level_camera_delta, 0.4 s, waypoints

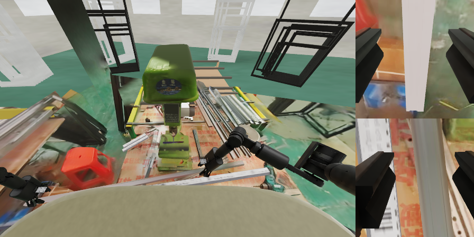R 150 754 305, -31 95 2, -3 -3 100, 44. L -825 847 179, -17 98 -2, 16 1 -99, 49. Base. Camera 869, 0 70 72, 100 0 0

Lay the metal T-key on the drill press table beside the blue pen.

R561487456505538528521 L513456493499502502511 B500500500
